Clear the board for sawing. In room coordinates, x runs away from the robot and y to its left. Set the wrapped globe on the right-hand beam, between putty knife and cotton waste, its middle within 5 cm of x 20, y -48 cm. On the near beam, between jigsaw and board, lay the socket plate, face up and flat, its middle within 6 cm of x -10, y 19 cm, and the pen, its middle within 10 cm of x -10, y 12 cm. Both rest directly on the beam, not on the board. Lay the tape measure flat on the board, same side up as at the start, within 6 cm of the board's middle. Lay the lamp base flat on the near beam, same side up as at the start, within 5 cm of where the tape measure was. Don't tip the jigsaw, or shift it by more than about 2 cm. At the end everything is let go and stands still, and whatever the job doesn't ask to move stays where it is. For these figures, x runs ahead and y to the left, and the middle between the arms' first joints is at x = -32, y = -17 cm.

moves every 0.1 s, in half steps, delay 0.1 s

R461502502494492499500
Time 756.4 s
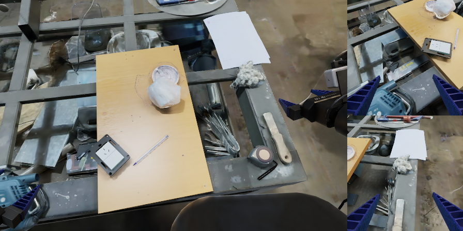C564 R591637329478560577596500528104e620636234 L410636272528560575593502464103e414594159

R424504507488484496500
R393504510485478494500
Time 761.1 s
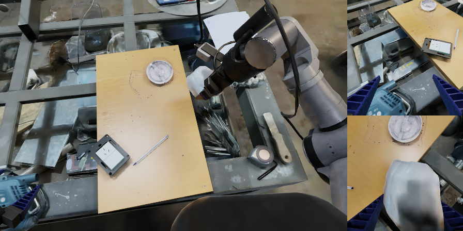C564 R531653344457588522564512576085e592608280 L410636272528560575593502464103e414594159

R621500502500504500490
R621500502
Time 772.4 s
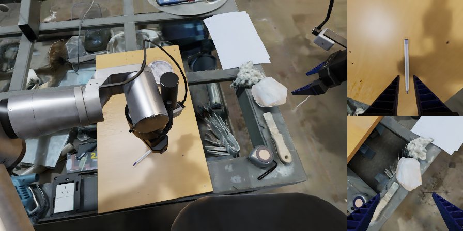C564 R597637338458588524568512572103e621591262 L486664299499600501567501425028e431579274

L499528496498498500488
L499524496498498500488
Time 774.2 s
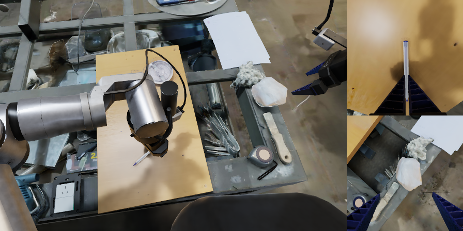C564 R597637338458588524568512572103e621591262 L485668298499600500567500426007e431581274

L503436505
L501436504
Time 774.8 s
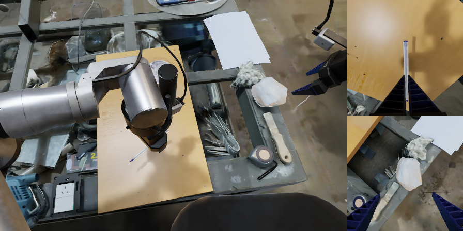C564 R597637338458588524568512572103e621591262 L485657298500600500567500426007e430575272

L474498484500482500494
L448498468500466500494
L436502456498460500494
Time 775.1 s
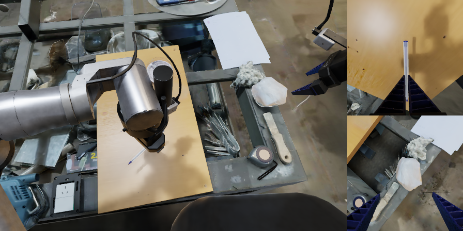C564 R597637338458588524568512572103e621591262 L482656296500600501574501433007e426575270

L435502450498458500494
L432502452500458500494
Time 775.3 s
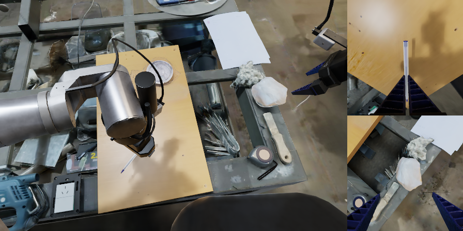C564 R597637338458588524568512572103e621591262 L475656292500600500584500446007e420574265

L432502452500458500494
L432504452498456500494
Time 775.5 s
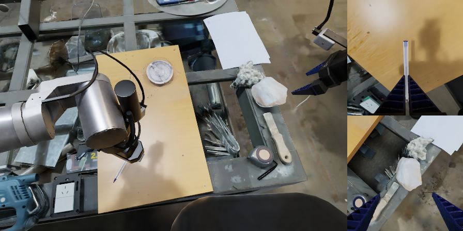C564 R597637338458588524568512572103e621591262 L468656287500600501592500460007e413573259

L432504452498456500494
L433502450500458500494
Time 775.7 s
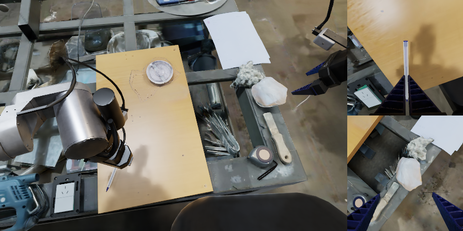C564 R597637338458588524568512572103e621591262 L458656281500600500598500481007e405572250

L435502450500458500494
L436512452498458500494
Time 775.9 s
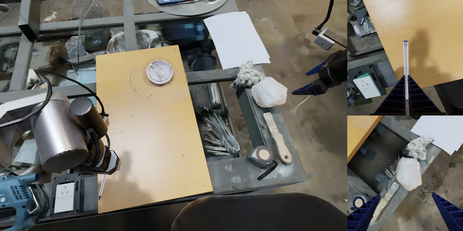C564 R597637338458588524568512572103e621591262 L453656277500600501600500493007e402571243

L436520454498458500494
L453546465498476500494
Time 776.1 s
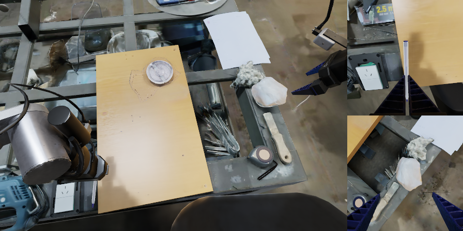C564 R597637338458588524568512572103e621591262 L446657273500600500600500509007e398571235

L469566475
L485562482
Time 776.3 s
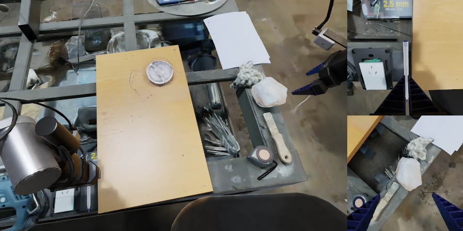C564 R597637338458588524568512572103e621591262 L441663270500600501599500515007e396572231

L496550489
L503536494
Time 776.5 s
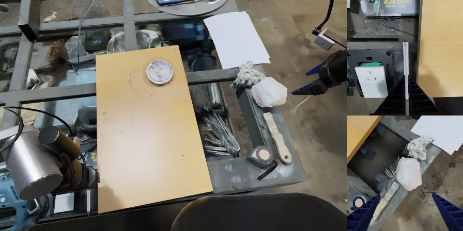C564 R597637338458588524568512573103e621591262 L440669269500600500599500516007e396573231

L503528494
L500516498500500500514
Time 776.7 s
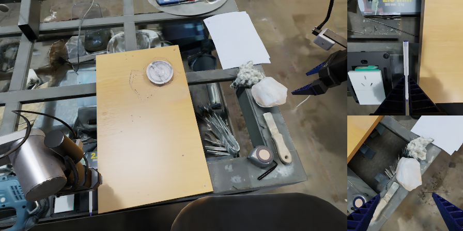C564 R597637338458588524568512573103e621591262 L440673269500600500599500515007e396574232

L500508498500500500509
L500502498500500500505
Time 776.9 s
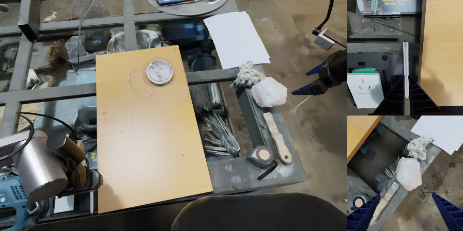C564 R597637338458588524568512573103e621591262 L440673269500600500599500515013e396574232

hold
hold
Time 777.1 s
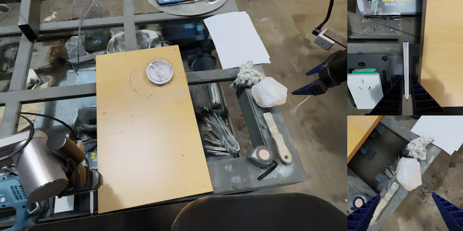C564 R597637338458588524568512573103e622591262 L440673269500600500599500515016e396574232

hold
R484512469501488496500 L500470498
R468524441501478492500 L500438498
R456538415500468488492 L501408510504500501528
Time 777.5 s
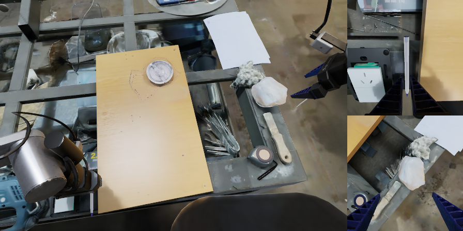C564 R595638334459588523564510576103e624591259 L440670267500600498599500516016e396573231

R448544399502462486492 L501396508504500501528
R445546393502460486490 L500408512504500501540
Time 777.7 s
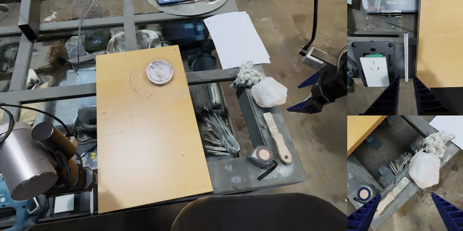C564 R590642325460590518555507583098e628591253 L440660267500600498599500516034e396571228

R445546393500460486494 L500424512504500501540
R447544395500460486500 L501458508504500501540
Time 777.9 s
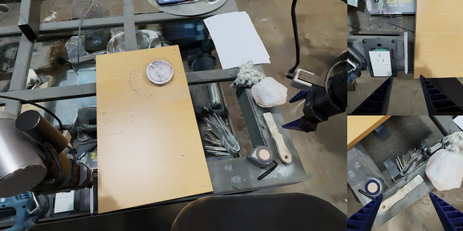C564 R584646314463592514542504590092e631591248 L440651267500600498599500516063e396569226

R447544395502460486500 L499486508504502501532
R456538413502466488500 L497496504500500500518
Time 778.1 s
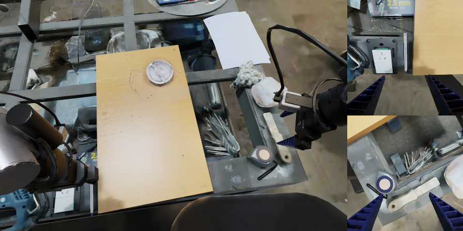C564 R579651304466594509529501596091e633589244 L440648268500600499599500516091e396569225

R464530428501472492500 L499496504500500500506
R480516461501486496500
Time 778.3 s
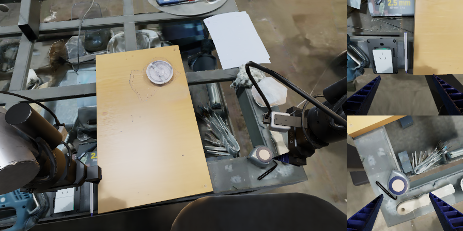C564 R574654295468595506518500598091e634588242 L440648268500600499599500516102e396569225

R494506487
hold
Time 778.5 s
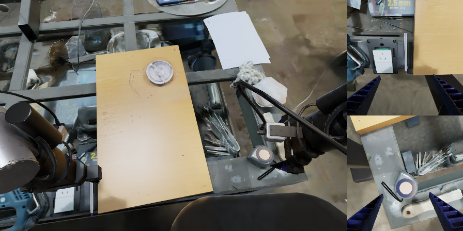C564 R573656292469595505514499599091e634588241 L440648268500600499599500516103e396569225

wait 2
R496530499
R492558501
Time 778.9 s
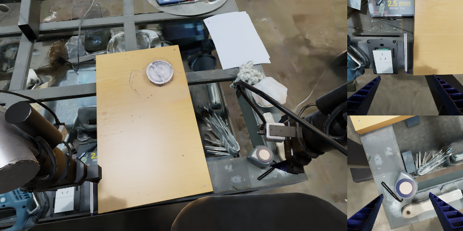C564 R573657293470595505514499599091e634589241 L440647269500600499599500516103e396569225

R493566495
R497558495
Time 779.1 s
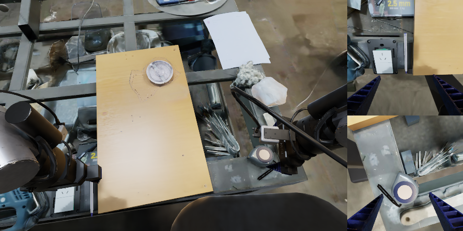C564 R572663293470595505514499599091e634592242 L440647269500600499599500516103e396569225

R499546496
R499536496
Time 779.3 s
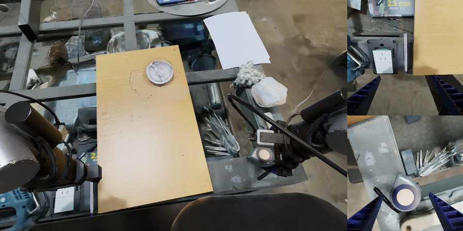C564 R572669293470595505514499599091e634595242 L440647269500600499599500516103e396569225

R500518498498500500460
R500506500498500500460
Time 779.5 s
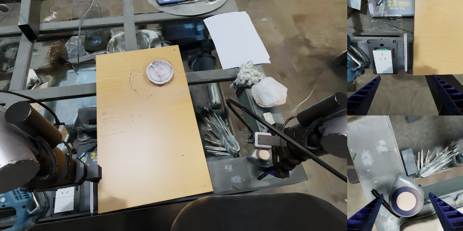C564 R572672292470595505514499599083e633596242 L440647269500600499599500516103e396569225

R500500502500500500460
R500500500500500500460
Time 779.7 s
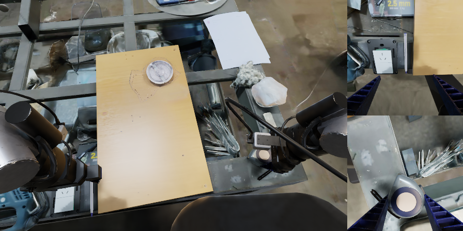C564 R572672292470595504514500599064e633597243 L440647269500600499599500516103e396569225

R500476500500500500460
R500452500500500500460
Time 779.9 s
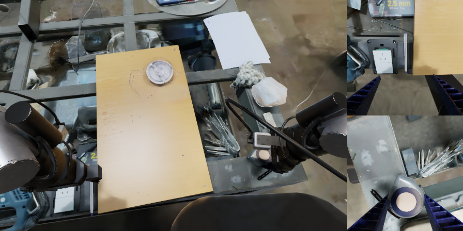C564 R571671292470595504514500599064e633596243 L440647269500600499599500516103e396569225

R501438506
R501438504
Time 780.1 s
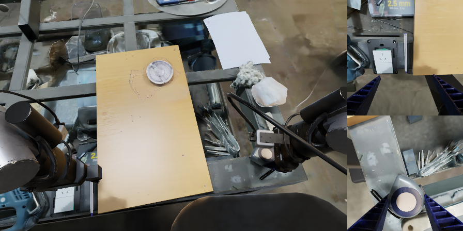C564 R572666292470595504514501599064e633594243 L440647269500600499599500516103e396569225

R499462504
R499488504
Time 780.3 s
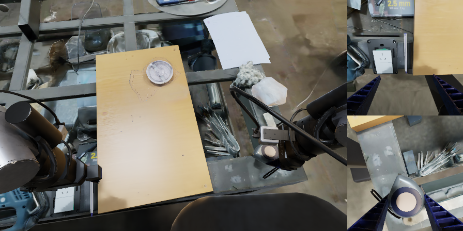C564 R572660292470595504514500599064e633591243 L440647269500600499599500516103e396569225

hold
hold
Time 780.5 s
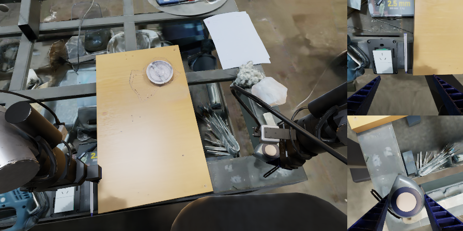C564 R572660292470595504514500599064e633591243 L440647269500600499599500516103e396569225

R467490515500506500490
R435480529500512500490
R403474542502514502490
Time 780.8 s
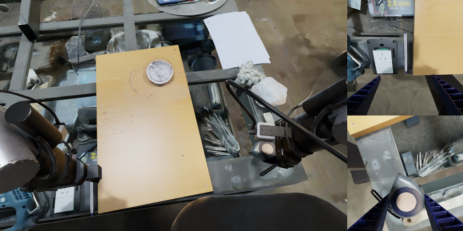C564 R567659294470595505518501598064e631594248 L440647269500600499599500516103e396569225

R390476548502518500490
R383482551502516500490
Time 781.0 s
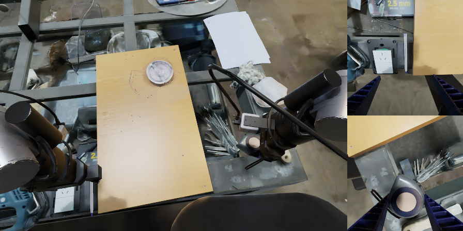C564 R557656299470595507525500597064e625598257 L440647269500600499599500516103e396569225

R385490552502516500490
R385496550500518500490
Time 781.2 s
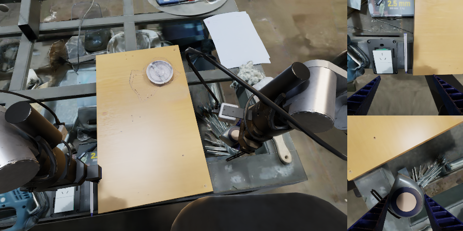C564 R544655304471595510531500595064e615601267 L440647269500600499599500516103e396569225

R385498550500518500490
R385498550500518500490
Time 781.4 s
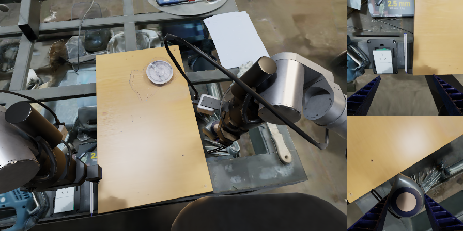C564 R532655309471595512538500593064e604602275 L440647269500600499599500516103e396569225

R385498550500520500490e388480546
R387500550500520500490e386474536
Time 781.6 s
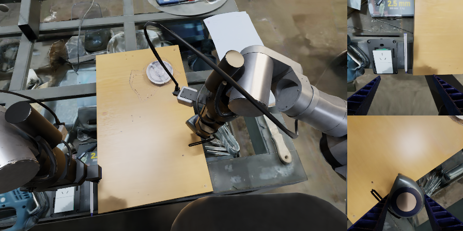C564 R519655314472595514544500590064e592602281 L440647269500600499599500516103e396569225

R387498554500520500490
R387500552500520500490
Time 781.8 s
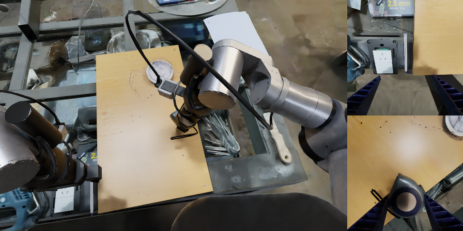C564 R507655319473595516550500586064e579599284 L440647269500600499599500516103e396569225

R387500554500520500490
R408518545500516500490
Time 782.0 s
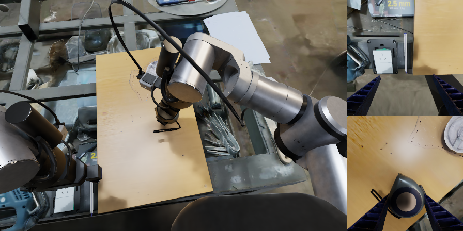C564 R495655325474595517556500583064e566597285 L440647269500600499599500516103e396569225

R428534538500512498490
R462544523500508498490
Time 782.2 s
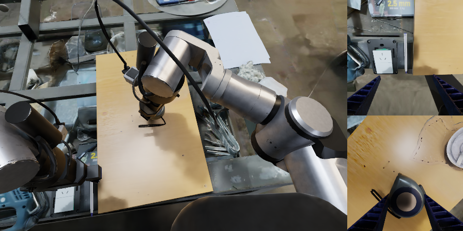C564 R485657329475595519560500580064e554596284 L440647269500600499599500516103e396569225

R486544510
R501540506
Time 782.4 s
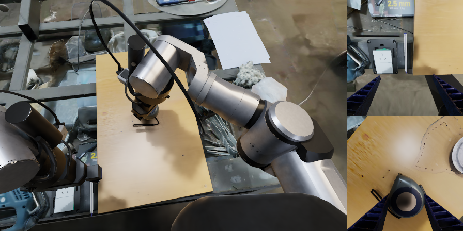C564 R482663331476595520562499579064e547598282 L440647269500600499599500516103e396569225

R500532500
R500516500500500500522
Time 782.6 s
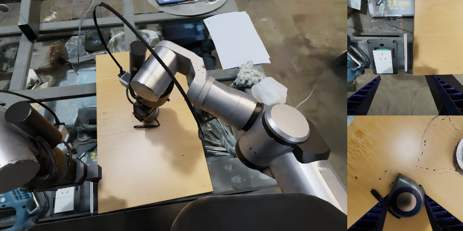C564 R482665331476595520562499579064e547599282 L440647269500600499599500516103e396569225

R500508500500500500522
R498502500500500500518
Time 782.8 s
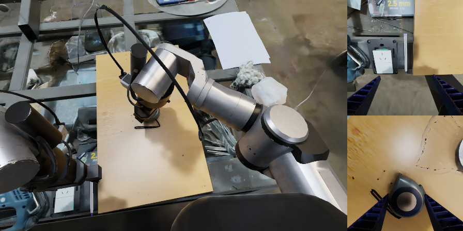C564 R482667331476595519562499578074e547600282 L440647269500600499599500516103e396569225

Re500490502
Re502490502
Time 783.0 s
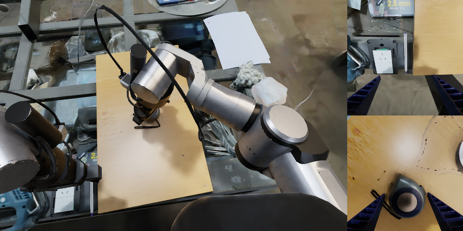C564 R481667330476595519562500579085e547599282 L440647269500600499599500516103e396569225

R505500507
hold
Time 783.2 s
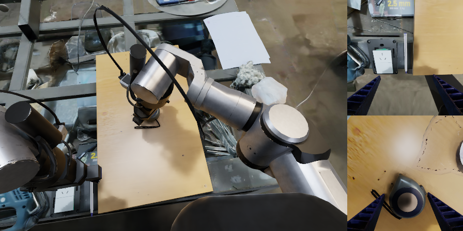C564 R482667331476595520562499579085e547599282 L440647269500600499599500516103e396569225

hold
hold
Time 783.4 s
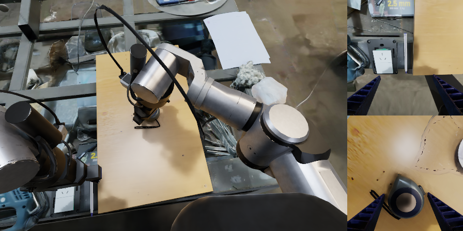C564 R482667331476595520562499578085e547599282 L440647269500600499599500516103e396569225

hold
hold
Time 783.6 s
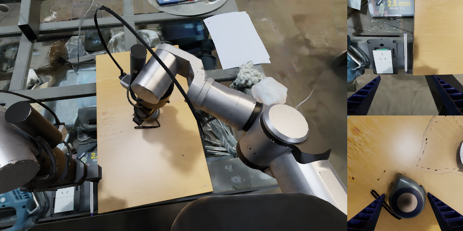C564 R482667331476595519562500579085e547599282 L440647269500600499599500516103e396569225

hold
R500460502
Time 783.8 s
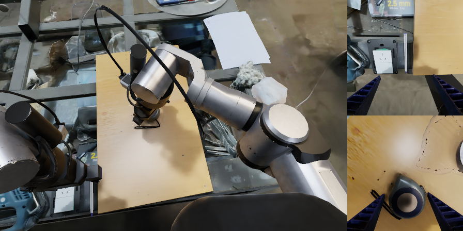C564 R482667331476595519562499579085e547598282 L440647269500600499599500516103e396569225

R500422502
R509420534509510509506
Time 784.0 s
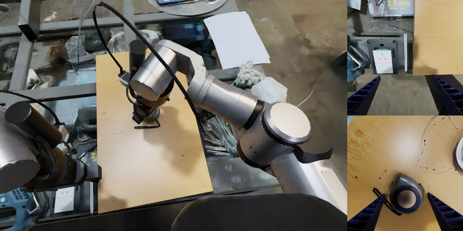C564 R482662331476595519562500579085e547596282 L440647269500600499599500516103e396569225

R521438564518520515506
R528474581523526520512
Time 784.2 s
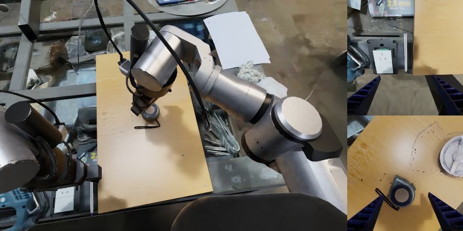C564 R483654336474593525566499575088e550593283 L440647269500600499599500516103e396569225

R524502582527528522509
R532518582527530522509
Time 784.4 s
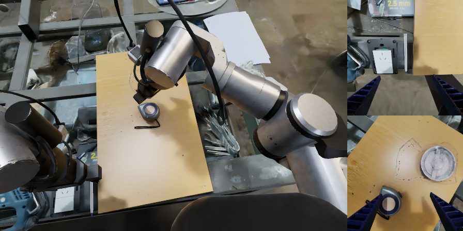C564 R486651346470588538575497567096e557593284 L440647269500600499599500516103e396569225

R528514581527528522505
R527514575525526520500
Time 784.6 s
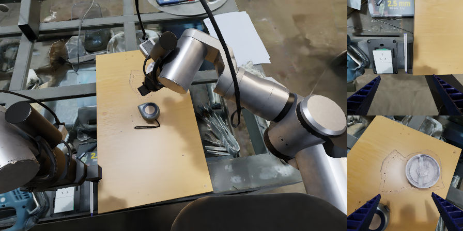C564 R490652355468580550582497557102e563597285 L440647269500600499599500516103e396569225

R524514570523526520500
R513512536511514510500
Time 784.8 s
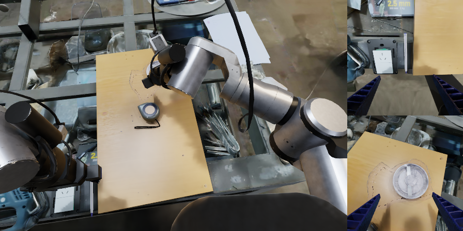C564 R492653364468572562588499548103e566600285 L440647269500600499599500516103e396569225

R503508505
hold
